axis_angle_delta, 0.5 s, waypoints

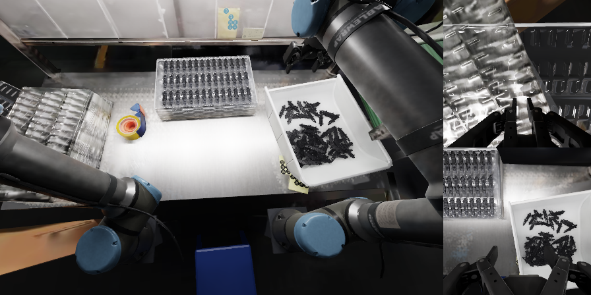R 513 -319 311, 0 0 -100, 3 -100 0, 87. L 435 781 145, 0 0 -100, 48 88 0, 22. Camera 70 -13 772, 35 -5 -93, -6 -100 3

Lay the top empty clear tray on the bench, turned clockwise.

right position: 0.0 0.0 0.0; rotation: -0.76 0.64 -0.09 0.1; gripper: 8.7
left position: 0.0 -0.1 -1.4; gripper: 2.3
